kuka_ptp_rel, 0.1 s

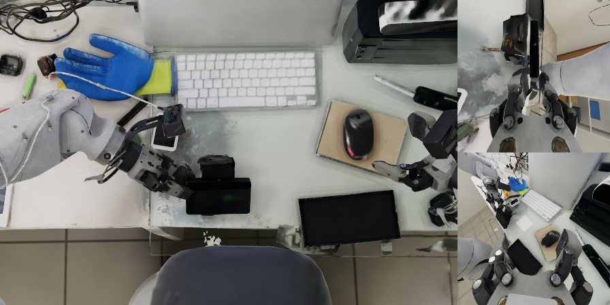R joints -127 -24 139 -122 6 -32 46, 364 -270 218, 52 76 -40, 75 -63 -21, 100. L joints -12 -52 45 -86 -35 -57 -32, 306 75 67, -43 -79 -43, -64 -7 77, 17. Camera 179 -5 1166, 17 0 -98, 0 -100 0

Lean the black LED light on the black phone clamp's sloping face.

R: GRIP(99.7)
L: PTP_REL {A1 0.88, A2 -0.06, A3 -0.78, A4 0.67, A5 0.06, A6 0.00, A7 -0.41}
L: GRIP(0.0)
